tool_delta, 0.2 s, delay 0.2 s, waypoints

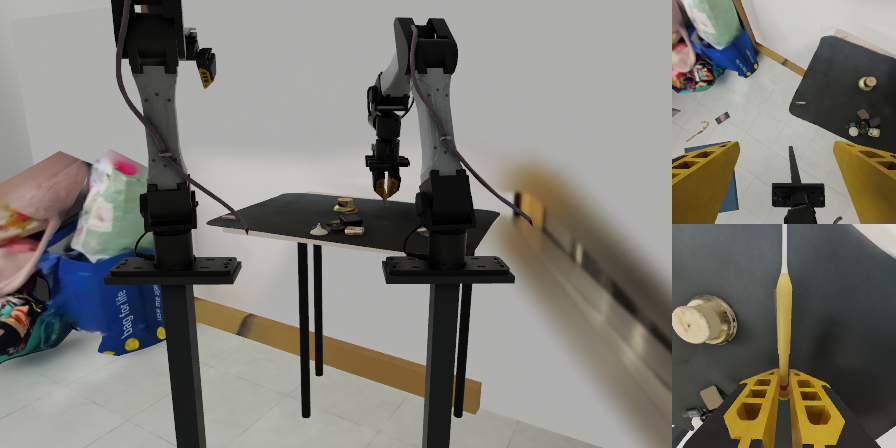R 121 257 1215, -1 99 13, 100 1 3, 8. L -322 -7 1078, 0 87 50, 100 0 1, 94. Camera 312, 0 27 96, 100 0 0

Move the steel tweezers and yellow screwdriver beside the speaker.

R496508531498495506493 L500500500
